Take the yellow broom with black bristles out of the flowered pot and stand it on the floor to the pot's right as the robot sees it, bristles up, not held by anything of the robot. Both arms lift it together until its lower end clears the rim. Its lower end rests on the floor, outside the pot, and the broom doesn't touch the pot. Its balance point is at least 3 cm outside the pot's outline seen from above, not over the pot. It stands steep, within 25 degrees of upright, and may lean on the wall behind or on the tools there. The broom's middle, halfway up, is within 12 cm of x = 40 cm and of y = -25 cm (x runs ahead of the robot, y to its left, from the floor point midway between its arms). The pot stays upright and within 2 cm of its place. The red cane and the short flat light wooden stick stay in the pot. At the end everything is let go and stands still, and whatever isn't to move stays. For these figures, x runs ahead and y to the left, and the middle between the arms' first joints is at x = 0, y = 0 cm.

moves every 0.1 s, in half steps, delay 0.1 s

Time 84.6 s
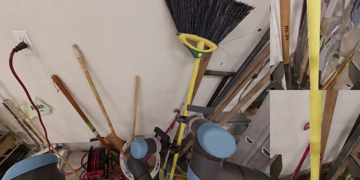C534 R578604341530559575595491469085 L567654336581545538552477418085

hold
hold
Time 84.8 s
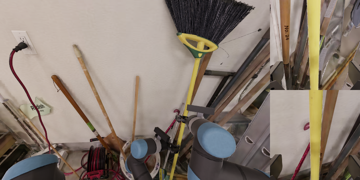C534 R578604341530559575595491469085 L567654336581545538552477418085

hold
hold
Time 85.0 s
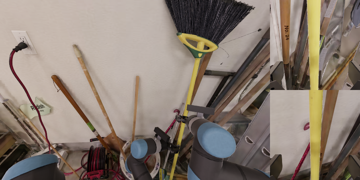C534 R578604341530559575595491469085 L567654336581545538552477418085

done
